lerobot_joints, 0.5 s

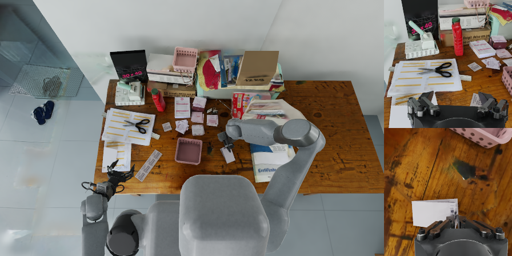R joints 42 59 -118 93 38 -19 -37, 448 -205 37, 0 -1 -100, 93 37 0, 9. L joints 116 -69 -72 -136 -24 33 31, 303 342 208, 80 -19 -56, -24 -97 -1, 89. Camera 35 24 1322, 38 -2 -92, 0 -100 2
{"right_j1.pos": 42.1, "right_j2.pos": 58.6, "right_j3.pos": -118.2, "right_j4.pos": 93.0, "right_j5.pos": 37.7, "right_j6.pos": -18.8, "right_j7.pos": -36.8, "right_grip.pos": 10, "left_j1.pos": 115.5, "left_j2.pos": -69.4, "left_j3.pos": -72.3, "left_j4.pos": -135.7, "left_j5.pos": -24.1, "left_j6.pos": 32.9, "left_j7.pos": 30.6, "left_grip.pos": 100}

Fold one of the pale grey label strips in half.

{"right_j1.pos": 39.5, "right_j2.pos": 59.6, "right_j3.pos": -117.8, "right_j4.pos": 91.0, "right_j5.pos": 37.8, "right_j6.pos": -18.4, "right_j7.pos": -35.7, "right_grip.pos": 0, "left_j1.pos": 115.5, "left_j2.pos": -69.4, "left_j3.pos": -72.3, "left_j4.pos": -135.7, "left_j5.pos": -24.1, "left_j6.pos": 32.9, "left_j7.pos": 30.6, "left_grip.pos": 100}
